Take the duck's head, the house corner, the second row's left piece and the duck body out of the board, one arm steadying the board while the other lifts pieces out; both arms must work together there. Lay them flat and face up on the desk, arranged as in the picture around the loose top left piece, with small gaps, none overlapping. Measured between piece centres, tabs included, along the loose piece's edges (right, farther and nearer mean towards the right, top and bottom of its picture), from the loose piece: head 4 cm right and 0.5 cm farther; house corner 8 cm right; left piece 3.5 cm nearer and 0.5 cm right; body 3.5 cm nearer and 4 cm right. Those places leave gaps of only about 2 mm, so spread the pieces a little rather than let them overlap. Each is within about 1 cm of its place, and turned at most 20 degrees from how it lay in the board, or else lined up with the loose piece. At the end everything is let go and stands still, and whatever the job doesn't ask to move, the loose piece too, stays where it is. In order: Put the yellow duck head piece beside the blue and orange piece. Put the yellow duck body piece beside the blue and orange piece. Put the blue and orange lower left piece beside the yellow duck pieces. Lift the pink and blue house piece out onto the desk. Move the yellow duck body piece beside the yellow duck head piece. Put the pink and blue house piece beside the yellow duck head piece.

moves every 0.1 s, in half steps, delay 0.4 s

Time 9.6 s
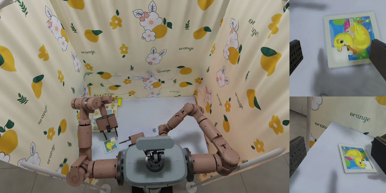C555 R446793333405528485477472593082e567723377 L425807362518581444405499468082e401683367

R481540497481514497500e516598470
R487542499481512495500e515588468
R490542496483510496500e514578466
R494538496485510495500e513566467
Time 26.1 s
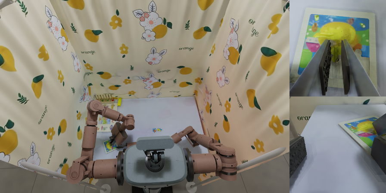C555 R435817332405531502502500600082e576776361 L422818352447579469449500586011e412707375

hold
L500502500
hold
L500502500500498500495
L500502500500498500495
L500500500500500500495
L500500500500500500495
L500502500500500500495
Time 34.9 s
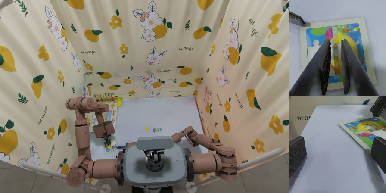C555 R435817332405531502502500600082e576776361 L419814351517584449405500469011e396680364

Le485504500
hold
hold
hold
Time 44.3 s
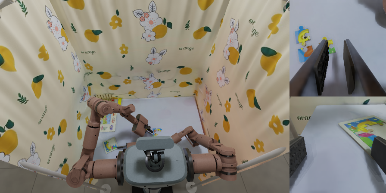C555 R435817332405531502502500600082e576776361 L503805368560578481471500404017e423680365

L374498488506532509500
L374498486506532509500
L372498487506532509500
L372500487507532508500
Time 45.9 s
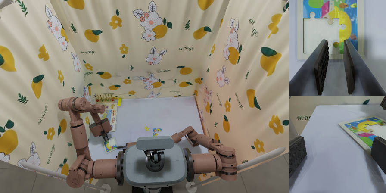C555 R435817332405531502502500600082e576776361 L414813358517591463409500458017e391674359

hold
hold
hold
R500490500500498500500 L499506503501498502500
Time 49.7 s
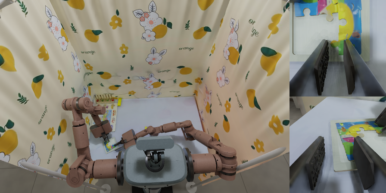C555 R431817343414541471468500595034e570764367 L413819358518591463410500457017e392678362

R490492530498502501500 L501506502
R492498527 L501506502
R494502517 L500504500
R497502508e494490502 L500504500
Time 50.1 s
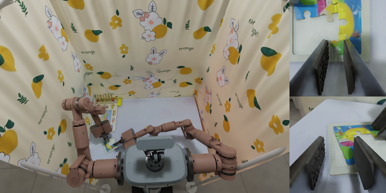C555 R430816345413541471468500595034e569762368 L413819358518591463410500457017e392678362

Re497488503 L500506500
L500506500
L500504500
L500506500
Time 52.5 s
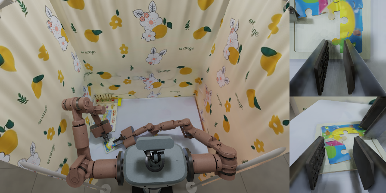C555 R429815350413540472469500595034e568760368 L413819359517591463410500457017e392678362

R498500501500494500500 L500502496
R497502499500490500500 L501502497
R497502499500488500500 L501504497
R497502499500492500500 L499504498
R497502499500494500500e480480499 L499504498
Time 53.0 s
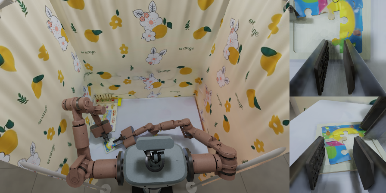C555 R429815349413540471468500595034e567760368 L413819359517591463410500457017e392678362

R497502499e486480502 L501504497
R498502501
hold
hold
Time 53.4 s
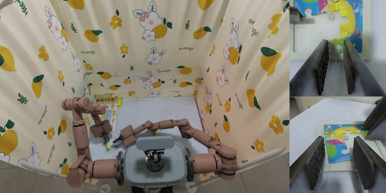C555 R428816349415541465462500593034e564758367 L413819359517592464410500457017e392678362

L500500500
L500500500
L503496501
hold
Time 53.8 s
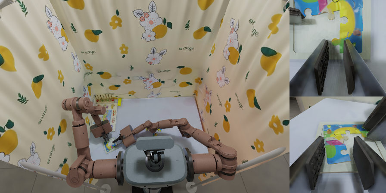C555 R428816349416540464461500592034e562756367 L413819359517592464410500457017e392678362

hold
hold
R502504499 L501500497
R502508499 L502502495
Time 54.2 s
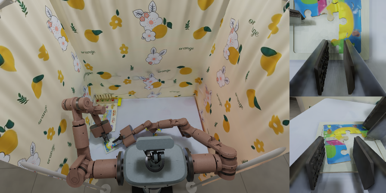C555 R428816349416540464461500592034e562756367 L413819358517591463410500457017e392678362

R500508500 L501504497
R500506500 L499504498
L499504498
L502504499
Re497488503
Re495488504
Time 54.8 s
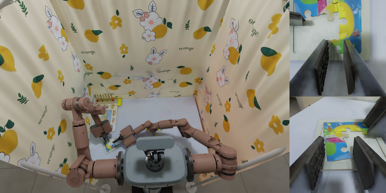C555 R428818349416540464461500592034e562757367 L413819358517591463410500457017e392678362

hold
hold
hold
R500500500
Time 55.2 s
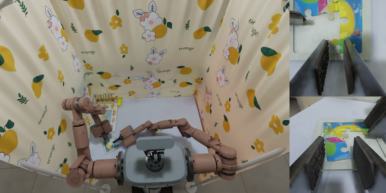C555 R428818349416540464461500592034e561756367 L413819359517592463410500457017e392678362

R501502497 L500502500
R501502497500500500486
R500500500500500500486
R500500500500500500493
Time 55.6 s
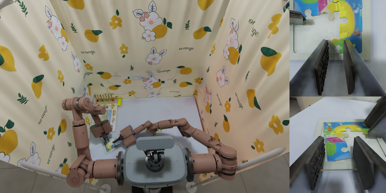C555 R428818349416540464461500592034e561756367 L413819359517592463410500457017e392678362

R500500500500500500493
R500500500500500500493
hold
hold
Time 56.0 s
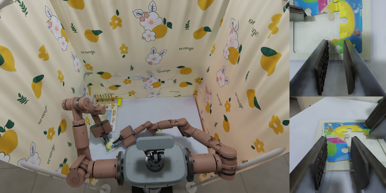C555 R428818349416540464460500592028e561756367 L413819359517591463410500457017e392678362

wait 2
R500496500
R500492500
R500486500
R500480500
R501486502
R499496503
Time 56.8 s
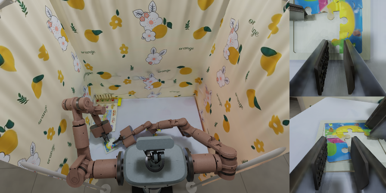C555 R428817349416540464460500592028e561755367 L413819358517591463410500457017e392678362

hold
hold
hold
hold
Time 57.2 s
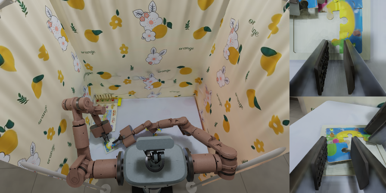C555 R428815348416540464460500592028e562753368 L413819358517591463410500457017e392678362

R503488501
R505478502
R534476510500494500490
R563478522500490500490
R594488535500486500490
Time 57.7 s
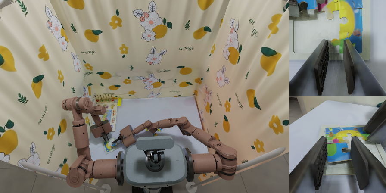C555 R428815349416540464460500592028e562753368 L413819358517591463410500457017e392678362

R614496542502482499490
R622502546502482499490
R625504549500482500490
R610512542500484500490e545480516
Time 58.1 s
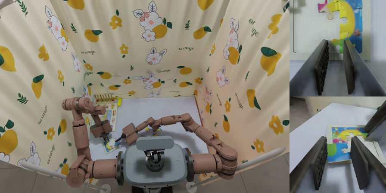C555 R437810350418540458455500589028e569749374 L413819358517591463410500457017e392678362

R592520536500488500490e530486510
R558528522499492498490 L499490498
R530530510 L499480498
R512526504 L503454501499502498500
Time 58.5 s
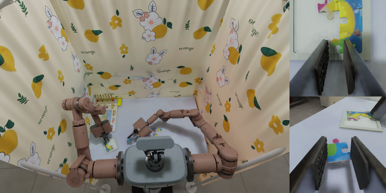C555 R462810359425540448443500582028e582745379 L413819358517591463410500457017e392678362

R504518499 L505430502497506497500
R500512500 L526432516494516496500e518472486
R500508500 L544444528490522496500e528496506
R499504498500498500514 L542470524490518496500
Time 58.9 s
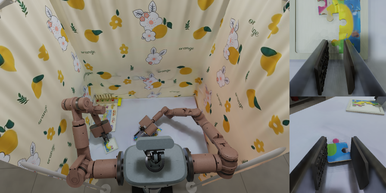C555 R473815363427540444439500579028e585745380 L413816358517591463409499458017e393676361

R499502498500498500509 L534494521492514497500
L519502510496508500500
L505502502
hold
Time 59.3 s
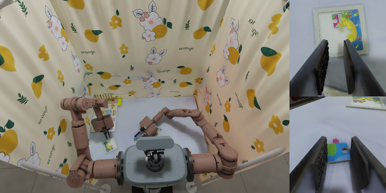C555 R473817364427540444439500579031e584747379 L419803362516589456405501468017e395672359

hold
hold
R503488501502500499500
R503478503503500497500
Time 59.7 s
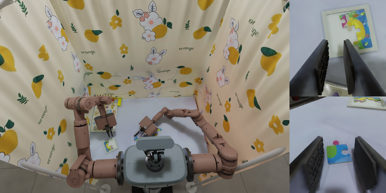C555 R473817363428540444439500579037e584746379 L423803364514587453404501473017e397675362

R516476517511500485500
R529480534519500477500
R544484551529498469500
R553492561534498461500
R554496564537498457500
R554496564539498456500
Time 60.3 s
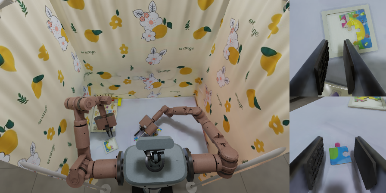C555 R475814365431548446438501579037e585737381 L423803364514587453404501473017e397675362

R548500556534496462500
R541500548529496469500
R528502532521498478500
R517504521514498486500
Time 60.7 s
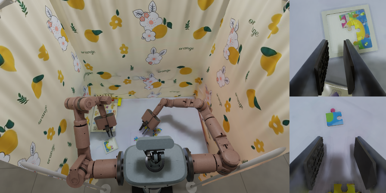C555 R486813377450577460438501579037e581714382 L423803364514587453404501473017e397675362

R509510511505498491500
R501514504
R500512500e507514506
R499508498e509512507
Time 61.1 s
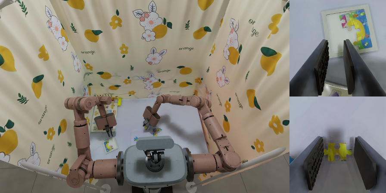C555 R494814385468591475437499578037e572701377 L423803364514587453404501473017e397675362

hold
hold
hold
hold
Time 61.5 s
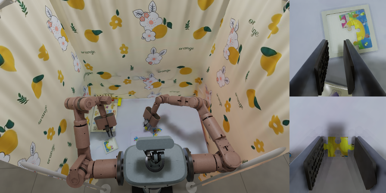C555 R495817386471593476436500577037e570702376 L423803364514587453404501473017e397675362

R503506501502500499500
R506512500
R504512500
R503512501
R502510499
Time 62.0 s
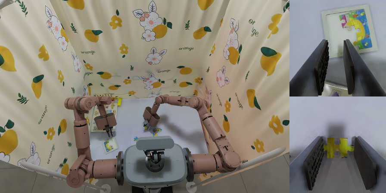C555 R494817386471593476436500577037e571703377 L423803364514587453404501473017e397675362

R500508500
hold
hold
hold
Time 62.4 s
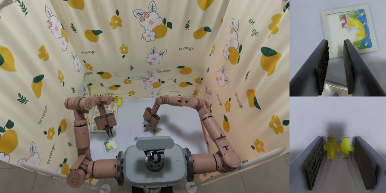C555 R495819386471593476437500577037e571704377 L423803364514587453404501473017e397675362

hold
hold
R500502500
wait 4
R500500500502500499483
R500500500502500499483
R502500499499500498493
R499500498500500500494
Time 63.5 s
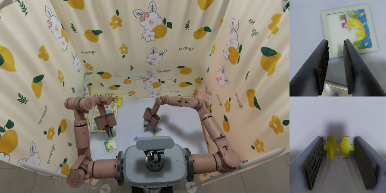C555 R495820386471593476437500577037e571705377 L423803364514587453404501473017e397675362

R500500500500500500494
R502500499500500500494
R500500500500500500505
hold
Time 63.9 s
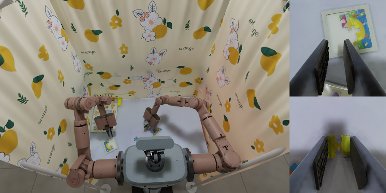C555 R495820386471593477436499577026e571705377 L423803364514587453404501473017e397675362

hold
hold
hold
R500490500
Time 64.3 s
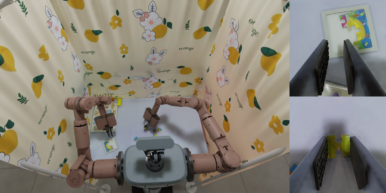C555 R495820386471593477436499577026e571704377 L423803364514587453404501473017e397675362

R500478500500502500500
R516470491502516499500
R534468482503528497500
R555476471504536494500
R568484470505546491500
R572490465504548490500
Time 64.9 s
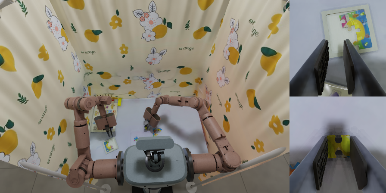C555 R496818385471593478439500579026e572701376 L423803364514587453404501473017e397675362

R574496464504548490500
R563500470503542492500e503448471
R553500476503534492500
R536504483502522495500
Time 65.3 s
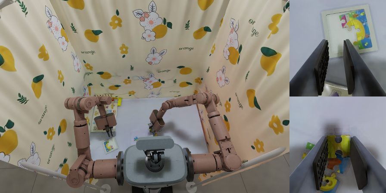C555 R507814379471595489466501594026e578685373 L423803364514587453404501473017e397675362

R524508490501514497500
R512510493501508497500
R504512499
R500510500e503512507
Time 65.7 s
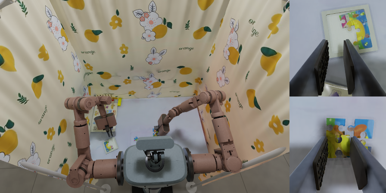C555 R519814373474597498495500600026e578675367 L423803364514587453404501473017e397675362

R500508500e506510510
R498504501
hold
hold
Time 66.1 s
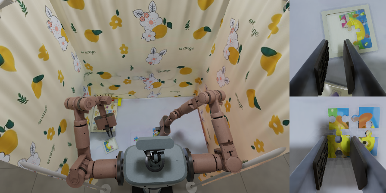C555 R522816372476597501501500600026e577674366 L423803364514587453404501473017e397675362

hold
R504504500
R507508501500504500500
R505510502
R503510501
R502508499
R501506497
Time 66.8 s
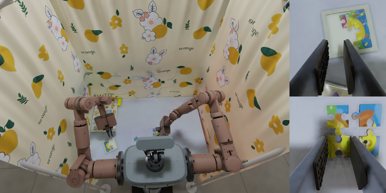C555 R522817372476597501501499600026e577676367 L423803364514587453404501473017e397675362

hold
hold
hold
hold
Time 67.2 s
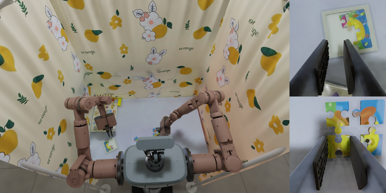C555 R522819372476597501502500600026e577677368 L423803364514587453404501473017e397675362

R503504501
R503508501
R502504499500500500514
R500502500500500500507
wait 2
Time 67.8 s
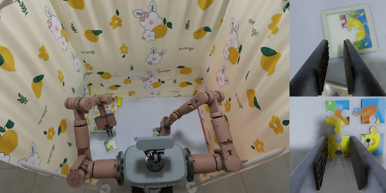C555 R523819372476597501502500600026e577677368 L423803364514587453404501473017e397675362

hold
hold
hold
R498486501
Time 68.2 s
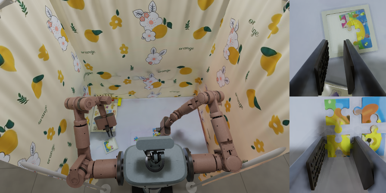C555 R523820372476597501502500600034e577678368 L423803364514587453404501473017e398675362

R497472499501498502500
R473464496500486506507
R452462493499476509507
R424474488498464512500
R405484482497454514500
R392494479494452517500
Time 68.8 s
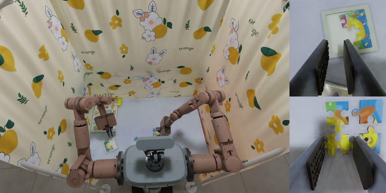C555 R522817372475597500500499600036e578676368 L423803364514587453404501473017e398675362

R391500477492452516500
R391502475490452517500
R394502474489452515500
R409506476489460511500
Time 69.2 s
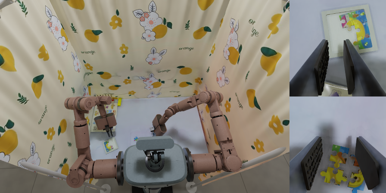C555 R505812369467594491470499595040e579682371 L423803364514587453404501473017e398675362

R423510479490466508500e444594499
R446516483491476506500e457576496
R466520486493486505500
R484516492496494501500
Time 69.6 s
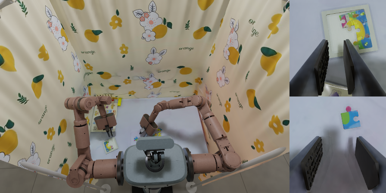C555 R484812366464589473438499578040e572700377 L423803364514587453404501473017e398675362

R496516495
R499512498
R499506498
hold
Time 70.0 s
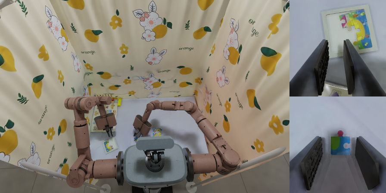C555 R474815363465586463426499568040e564713376 L423803364514587453404501473017e398675362

hold
hold
hold
R499506503
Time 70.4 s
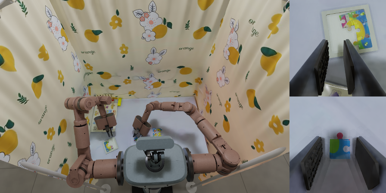C555 R473816363465586462427500568040e563716375 L423803364514587453404501473017e398675362

R500514506
R501514504
R500514500
R499510498
R499506498
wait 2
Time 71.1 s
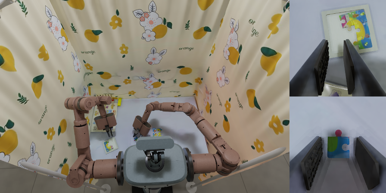C555 R473819363465586462427500568040e563717375 L423803364514587453404501473017e398675362

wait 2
R500502500502500499480
R500502500500500500480
R503502501500500500492
R503500501500500500494
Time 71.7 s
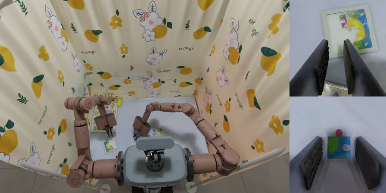C555 R473819363465586462426500568040e562718375 L423803364514587453404501473017e398675362

R502500499500500500494
R500500500500500500494
R500500500500500500504
hold
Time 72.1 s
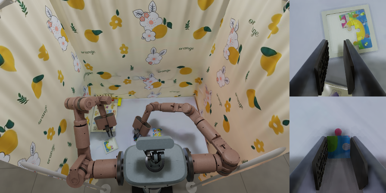C555 R472819363465586463426499568027e562718375 L423803364514587453404501473017e398675362

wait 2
R500490500
R502478499
R517464506500492500500
R535454512500486500500
R566462525500476500500
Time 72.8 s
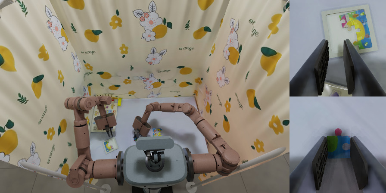C555 R473819363465586463426499568027e563718375 L423803364514587453404501473017e398675362

R594474535500466500500
R607488541499466498500
R611496539501464497500
R614498538502462499500
